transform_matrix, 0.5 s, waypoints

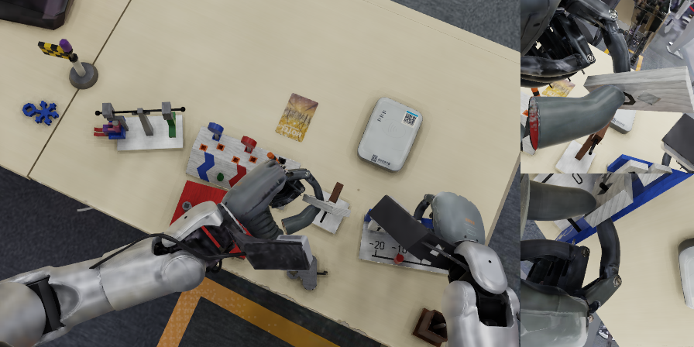R 477 -122 87, -29 27 -92, 83 54 -10, 3, tips -23 156 33, -9 158 81, -19 121 31, -40 123 35, -59 115 34. L 392 33 248, 33 -82 -47, -92 -15 -37, 8, tips 45 -121 79, 40 -141 116, 16 -111 61, -1 -116 67, -23 -112 66. Camera 140 -5 1228, 25 13 -96, 47 -88 0
right matrix: -0.470 0.834 -0.288 0.477 0.797 0.542 0.267 -0.122 0.379 -0.104 -0.919 0.087; gripper: 0.003; thumb: -0.023 0.156 0.033; index: -0.009 0.158 0.081; middle: -0.019 0.121 0.031; ring: -0.040 0.123 0.035; little: -0.059 0.115 0.034
left matrix: -0.229 -0.917 0.325 0.392 -0.555 -0.151 -0.818 0.033 0.800 -0.368 -0.475 0.248; gripper: 0.008; thumb: 0.045 -0.121 0.079; index: 0.040 -0.141 0.116; middle: 0.016 -0.111 0.061; ring: -0.001 -0.116 0.067; little: -0.023 -0.112 0.066

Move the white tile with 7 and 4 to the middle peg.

right matrix: -0.532 0.837 -0.131 0.478 0.775 0.543 0.322 -0.121 0.341 0.070 -0.937 0.082; gripper: 0.000; index: -0.009 0.159 0.082
left matrix: -0.228 -0.917 0.326 0.392 -0.556 -0.152 -0.817 0.033 0.800 -0.368 -0.475 0.248; gripper: 0.000; index: 0.040 -0.140 0.116
